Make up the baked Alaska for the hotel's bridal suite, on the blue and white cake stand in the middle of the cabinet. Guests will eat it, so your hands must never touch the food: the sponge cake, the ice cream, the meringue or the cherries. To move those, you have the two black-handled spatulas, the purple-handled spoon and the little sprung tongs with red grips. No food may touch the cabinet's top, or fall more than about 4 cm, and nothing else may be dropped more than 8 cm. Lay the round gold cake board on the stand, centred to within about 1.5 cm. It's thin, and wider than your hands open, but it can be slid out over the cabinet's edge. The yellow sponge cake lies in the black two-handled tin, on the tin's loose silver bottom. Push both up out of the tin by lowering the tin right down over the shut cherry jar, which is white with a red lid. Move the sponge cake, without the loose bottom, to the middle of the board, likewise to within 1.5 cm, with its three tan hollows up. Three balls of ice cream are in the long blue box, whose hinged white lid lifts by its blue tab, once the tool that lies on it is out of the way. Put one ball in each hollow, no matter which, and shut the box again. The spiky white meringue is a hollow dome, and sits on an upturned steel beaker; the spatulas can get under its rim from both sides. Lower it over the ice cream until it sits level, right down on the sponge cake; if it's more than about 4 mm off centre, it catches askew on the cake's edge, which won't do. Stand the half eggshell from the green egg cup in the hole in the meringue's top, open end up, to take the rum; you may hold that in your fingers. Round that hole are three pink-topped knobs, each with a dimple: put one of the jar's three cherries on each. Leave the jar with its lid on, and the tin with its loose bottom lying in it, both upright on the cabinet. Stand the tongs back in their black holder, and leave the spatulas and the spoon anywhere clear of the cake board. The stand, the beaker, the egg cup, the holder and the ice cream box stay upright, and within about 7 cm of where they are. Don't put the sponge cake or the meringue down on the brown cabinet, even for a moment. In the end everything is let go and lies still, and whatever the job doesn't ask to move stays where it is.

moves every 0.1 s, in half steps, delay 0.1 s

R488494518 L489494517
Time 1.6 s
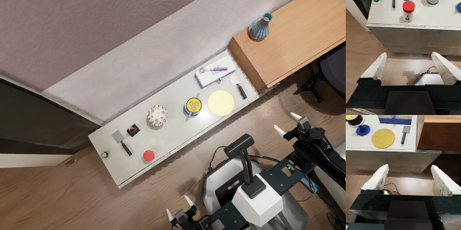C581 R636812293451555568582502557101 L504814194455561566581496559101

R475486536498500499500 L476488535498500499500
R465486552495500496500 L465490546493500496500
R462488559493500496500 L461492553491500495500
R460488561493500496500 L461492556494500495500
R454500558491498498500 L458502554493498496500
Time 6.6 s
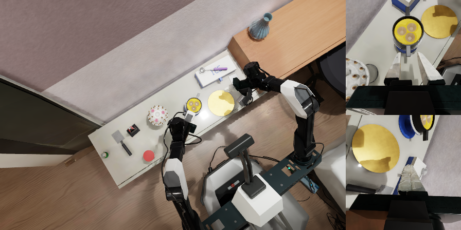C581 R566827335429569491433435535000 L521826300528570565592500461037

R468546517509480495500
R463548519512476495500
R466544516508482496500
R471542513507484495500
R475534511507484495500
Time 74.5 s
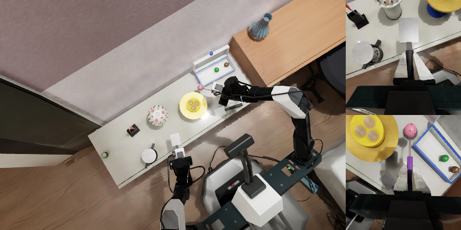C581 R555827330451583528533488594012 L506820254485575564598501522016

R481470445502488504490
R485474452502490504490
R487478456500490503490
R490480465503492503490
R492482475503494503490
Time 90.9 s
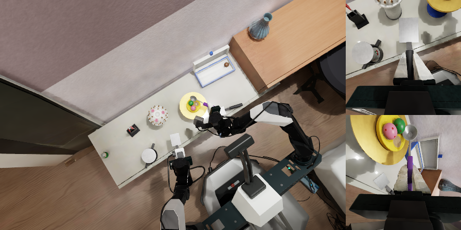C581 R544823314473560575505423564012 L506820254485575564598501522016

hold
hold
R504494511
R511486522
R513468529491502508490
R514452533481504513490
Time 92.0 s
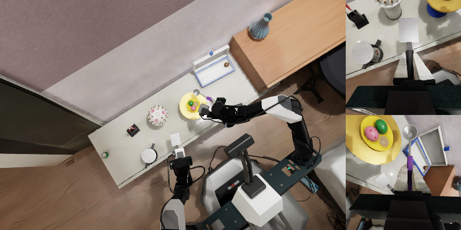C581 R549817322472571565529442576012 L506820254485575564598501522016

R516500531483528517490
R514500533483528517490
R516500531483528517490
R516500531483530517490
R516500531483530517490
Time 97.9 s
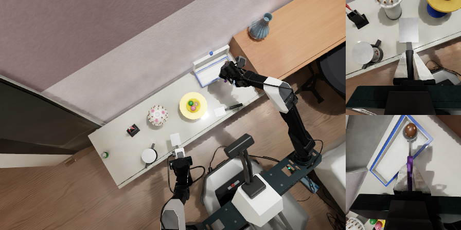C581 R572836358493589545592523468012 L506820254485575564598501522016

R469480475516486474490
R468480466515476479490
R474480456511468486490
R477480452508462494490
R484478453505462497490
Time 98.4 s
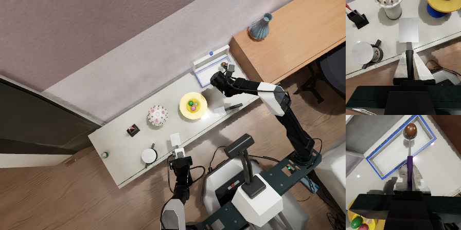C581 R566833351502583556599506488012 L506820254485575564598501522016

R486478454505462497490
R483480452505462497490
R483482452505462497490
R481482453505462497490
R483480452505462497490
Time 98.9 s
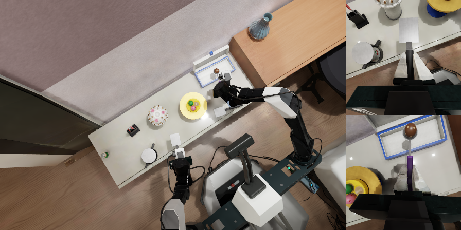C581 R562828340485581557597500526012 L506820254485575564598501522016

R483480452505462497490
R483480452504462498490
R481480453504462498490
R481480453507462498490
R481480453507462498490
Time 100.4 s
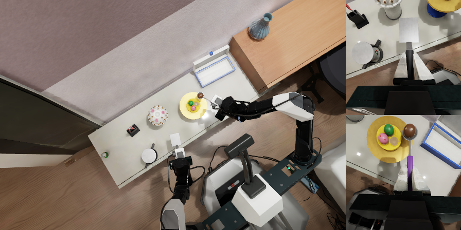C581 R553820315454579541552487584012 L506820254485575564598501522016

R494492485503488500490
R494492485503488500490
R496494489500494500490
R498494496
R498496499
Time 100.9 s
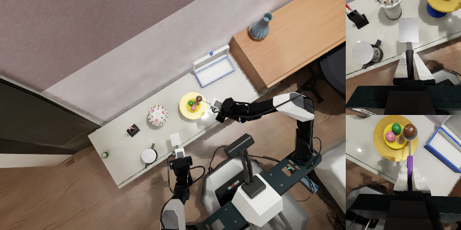C581 R552820312452579538545486588012 L506820254485575564598501522016

R498496499
R498496499
R498496499
R500496500
hold
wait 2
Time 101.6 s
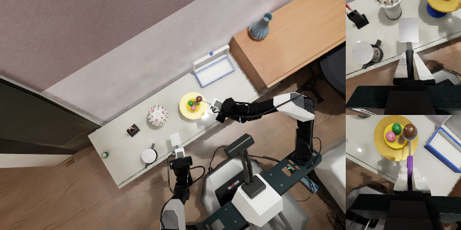C581 R552819312451579538545486588012 L506820254485575564598501522016

hold
R498512499508500496490
R497526497516500493490
R496536492520500488490
R499540489519500487490
R496530492516500490490
R497522495514500493490
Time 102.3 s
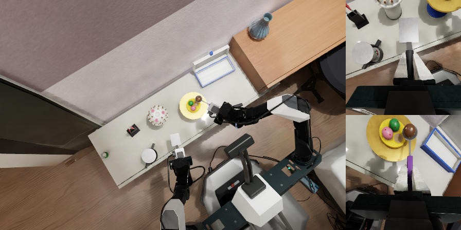C581 R551824312457575550545469584012 L506820254485575564598501522016

R497516495522500489490
R498514493530500483490
R496516486531498481490
R496514486532498483490
R497514487532498483490
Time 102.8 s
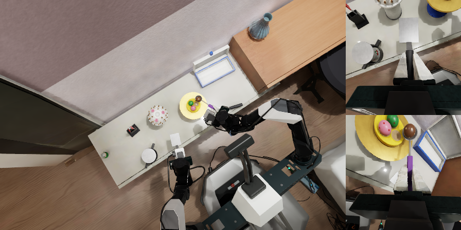C581 R551825312466564569539443572012 L506820254485575564598501522016

R497514487530500483490
R498514490526500485490
R498512490523500488490
R501510493519500490490
R501510493515500491490
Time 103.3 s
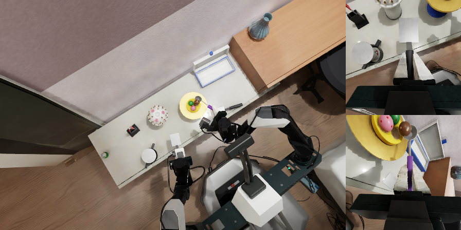C581 R550826311473551581532425558012 L506820254485575564598501522016

R499510494507500495490
R499510494
R500506497
R500504497
R500504497
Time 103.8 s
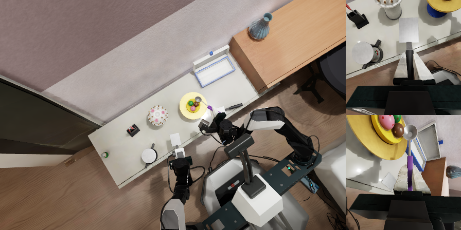C581 R550826310474548584530422554012 L506820254485575564598501522016

R500504497
hold
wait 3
R507494511503500500490
R511486522
R512470526493502505490
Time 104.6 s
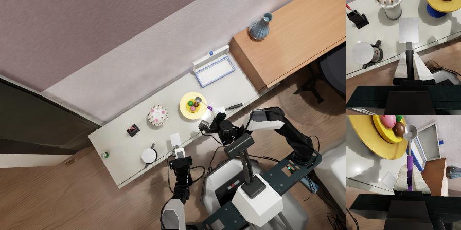C581 R551827310474548584528421554012 L506820254485575564598501522016

R513452529483502512490
R517450532476498516490
R523456538473494520490
R532474540472490518490
R537486541475490518490
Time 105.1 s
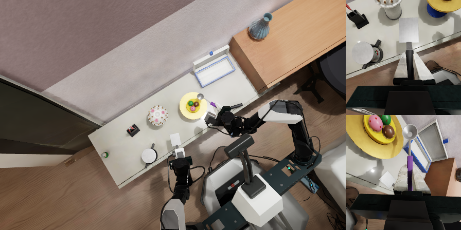C581 R554820316462561569534440572012 L506820254485575564598501522016

R542492540476490516490
R542496537474488515490
R542492540475490518490
R541492542475492518490
R542496540475490518490
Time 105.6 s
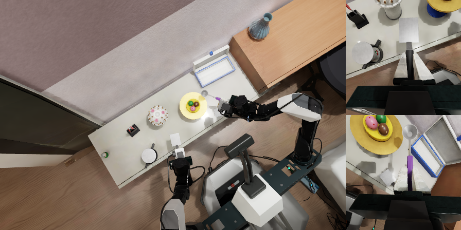C581 R561820321445568549532463587012 L506820254485575564598501522016

R541498542476490516490
R541526539480494515490
R535552536483496512490
R528556526488498505490
R523562519490498502490
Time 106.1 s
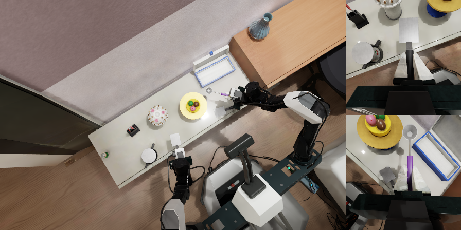C581 R569827328432568528526487596012 L506820254485575564598501522016

R517564517489496507490
R520574517491496505490
R520574517490498502490
R515562513492498504490
R513548513493498505490
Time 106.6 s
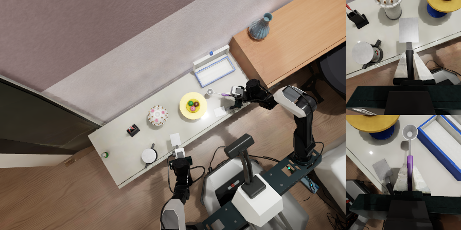C581 R571840331427566519523496597012 L506820254485575564598501522016

R511536509
R508530509499500502490
R505524507
R506522505499500502490
R505514504
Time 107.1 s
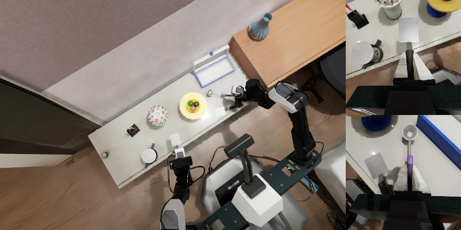C581 R573848332426565516522500598012 L506820254485575564598501522016

R502512504
R502512504
R502514504
R503514503
R500508503
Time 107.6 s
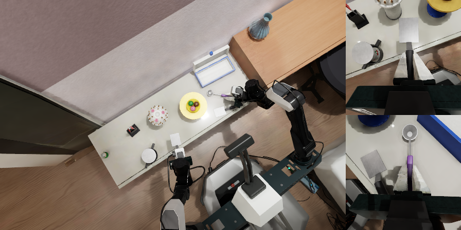C581 R573852332425565516522500598012 L506820254485575564598501522016

hold
hold
hold
hold
hold
hold
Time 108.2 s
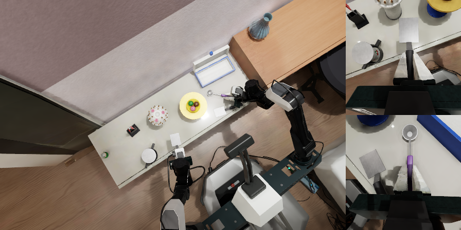C581 R573852332425564516521500598012 L506820254485575564598501522016

hold
R502502501498500499525
R502500501500500500525
R503500500500500500518
hold
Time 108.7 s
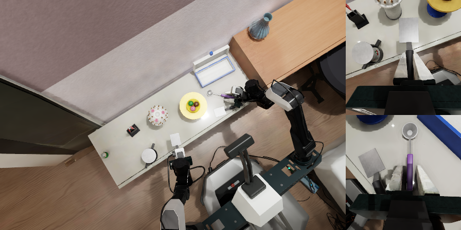C581 R574853332425565516522501598034 L506820254485575564598501522016

R499496502
R499496502
hold
R497476500
R496452502
R488434518502508504500
R482430534505516507500
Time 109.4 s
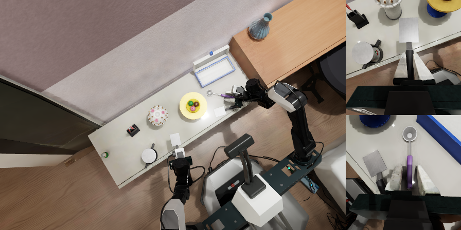C581 R573847334426565518524501597035 L506820254485575564598501522016

R475442546506522508500
R468452554506528508500
R475470539503520505500
R474472538503520505500
R471470551503528505500
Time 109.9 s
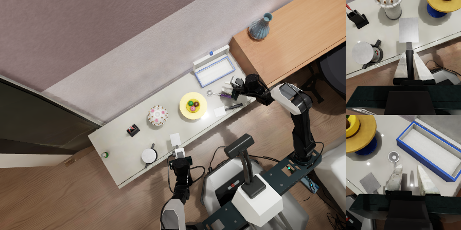C581 R569837345429561536544499590035 L506820254485575564598501522016

R474474538503518505500
R475476536502518504500
R475476546502526504500
R475476536503518505500
R474474538503518505500
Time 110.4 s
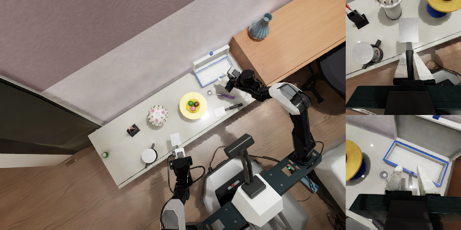C581 R563829357435555552561498579035 L506820254485575564598501522016

R473472548503526505500
R474476538503520505500
R472476537503520505500
R474476544502524504500
R472476537502518504500
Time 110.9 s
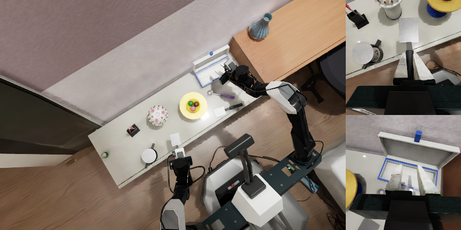C581 R559824367445552565576498565035 L506820254485575564598501522016

R477480531502516504500
R480484527502514504500
R481488523502512504500
R485490518500510503500
R489494514500508503500
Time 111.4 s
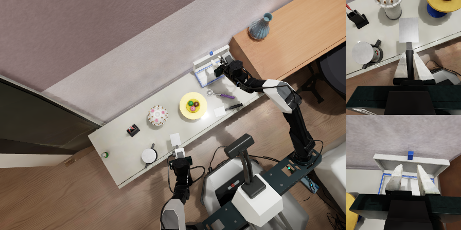C581 R555819375453548574584500554035 L506820254485575564598501522016

R491496508
R492498506500504500500
R492498506500506500500
R491496508500506500500
R490496510499506502500
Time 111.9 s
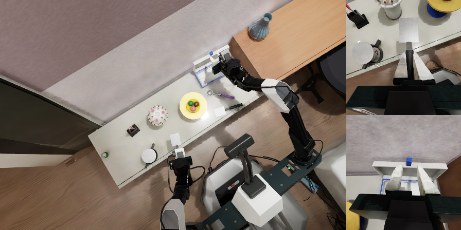C581 R553817378456547577587500549035 L506820254485575564598501522016

R491496508
R495500503
R496504499
R497504497
R498504499
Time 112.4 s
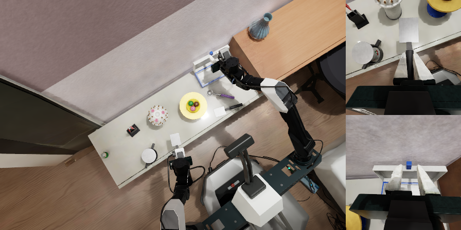C581 R552816380458547578588501548035 L506820254485575564598501522016

R500504497
R498502499
R498502499
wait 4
R496506507501502498493
R493514518501500498493
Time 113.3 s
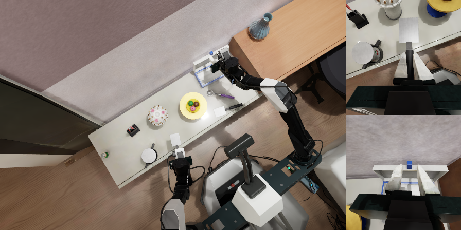C581 R552816380458547578588501547032 L506820254485575564598501522016

R489522522
R489524522
R492522525
R492518522
R496510515500500500483
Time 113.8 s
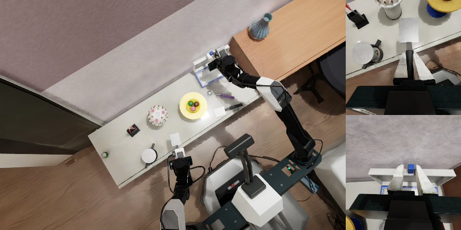C581 R549821384458547577588501547029 L506820254485575564598501522016

R499504507500500500483
R502498504500500500490
hold
hold
hold
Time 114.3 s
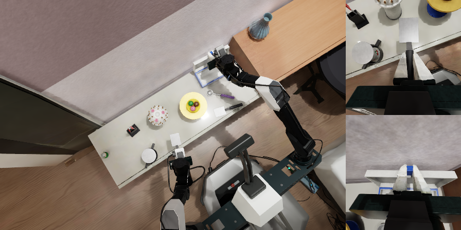C581 R549822385459548578588500547014 L506820254485575564598501522016

R507494482502498501507
R517490464
R528492450
R530496445
R533506441
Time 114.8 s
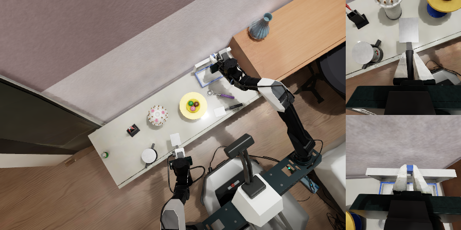C581 R552821379457546578588501548014 L506820254485575564598501522016

R533514441
R530522445
R531528447
R528540450
R527548452
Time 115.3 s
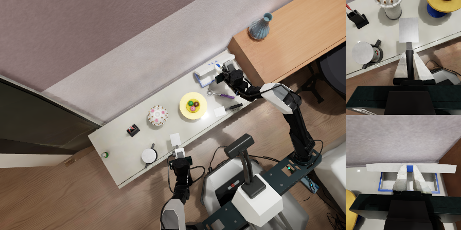C581 R560825366457545578588501548014 L506820254485575564598501522016

R523554457
R522560461
R514546473497500495500
R513550477495500493500
R511548483
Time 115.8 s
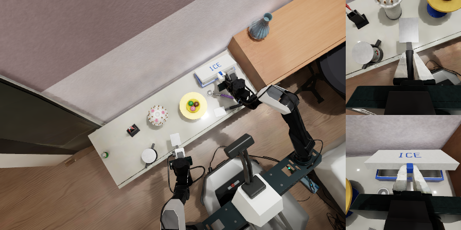C581 R563833360457545579588501547014 L506820254485575564598501522016

R512552482495500496500
R508542484495498496500
R506530489
R505524494
R504528493
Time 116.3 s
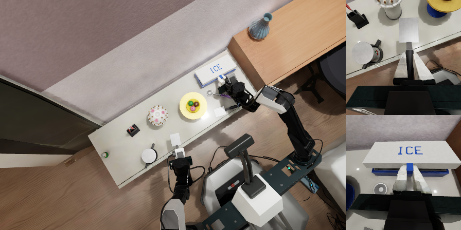C581 R564839357457545578588501547014 L506820254485575564598501522016

R505526494
R504522495
R504520495
R504522495
R504520495
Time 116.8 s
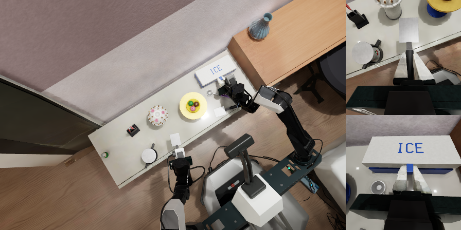C581 R565844356457546578588501548014 L506820254485575564598501522016

R503514497
R503510497
R503508497
R503508497
R503506497
R503506497
R501506498
R501506498
R501506498
R501504498
R501504498
hold
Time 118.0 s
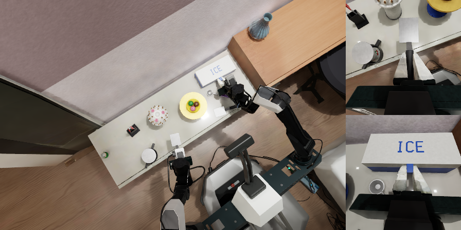C581 R565845356457546578588501548014 L506820254485575564598501522016

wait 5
R501502498500500497521
R501502498500500497521
R497492503503502503513
R496484507505502504500
R498488506
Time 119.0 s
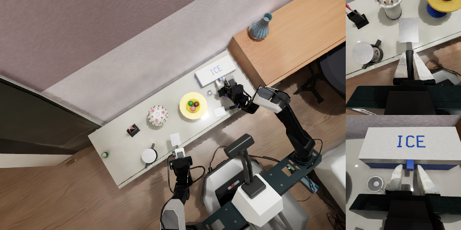C581 R565847355458548577588500548035 L506820254485575564598501522016

R497490503
R499494502
R506478487
R514462470
R517462457500486500500
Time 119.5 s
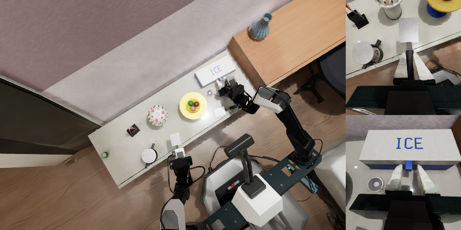C581 R566845354459547578588500547035 L506820254485575564598501522016

R518470453498474499500
R520488457497468495500
R519496464498466493500
R518502468498464493506
R518504468498464493506
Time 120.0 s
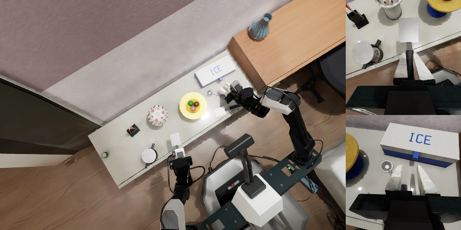C581 R569840343441550564573499569036 L506820254485575564598501522016

R519502471498466493500
R517502470498466493500
R518504468498464493500
R518504468498464493500
R517504470496466492500
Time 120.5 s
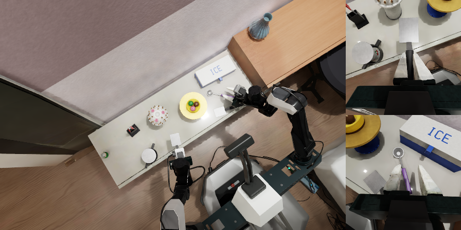C581 R572840335426553540546497589040 L506820254485575564598501522016

R516502472498464493500
R516500472498464493500
R514500473498466493500
R513498472497466495500
R513498472497464495500
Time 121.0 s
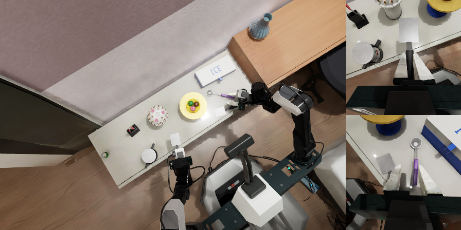C581 R575842326420559512513497599040 L506820254485575564598501522016

R514500473498466493500
R512500476499470494500
R507498485500480497500
R505498488497484497500
R506498487497482497500
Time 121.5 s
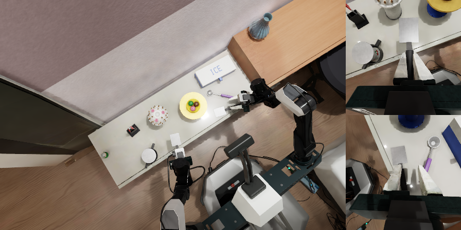C581 R578842319423563489485499599040 L506820254485575564598501522016

R506498487500482497500
R505498488500484497500
R505500488497486497500
R505502488497486497500
R504502493498490499500
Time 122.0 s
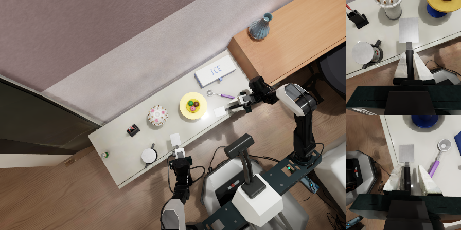C581 R579842315426564479472499596040 L506820254485575564598501522016

R503502497
hold
hold
hold
hold
hold
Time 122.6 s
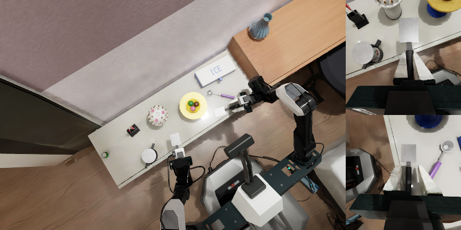C581 R580842315427564476469500595040 L506820254485575564598501522016

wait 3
R500514500 L500480500
R500526500 L500458500
R501532498498502499491 L489438520
R503530497498502499491 L479430537506502499490
R503522497498500499494 L479446535
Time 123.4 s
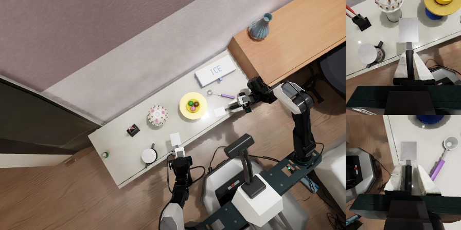C581 R580847315427564476469500595032 L504811257486576563598501521016

R501518498 L470472543500504500490
R500518500 L460492555497508500490
R500518500 L453502560497506500490
R500510500500502500469 L448506553497504500490
R501504498500502500469 L442504551497504500490
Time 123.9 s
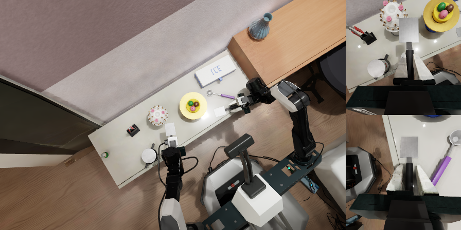C581 R580850315427564476469501595024 L497807267490576564599500515016

R500500500500500500483 L442502548499502502490
R500484500500500500485 L437500544499502502490
R498466499500500500485 L433502540499504502490
R497456500502500501485 L431502536500504503490
R487448494503504503490 L428502531500504503490
